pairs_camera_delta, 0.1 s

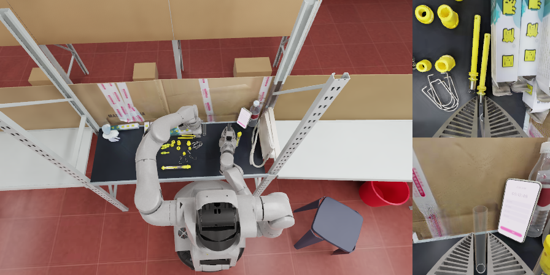R 143 -53 1568, 11 -60 79, 99 11 -6, 20. L -48 -16 1630, 13 36 93, -8 -93 37, 8. Camera 1453, 0 -46 -89

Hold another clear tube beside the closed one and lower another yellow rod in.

R: position x=+0 y=+0 z=+0 grip=-5 | L: position x=-2 y=-2 z=+0 rotation rx=+0.3 ry=-0.2 rz=-0.2 grip=-5
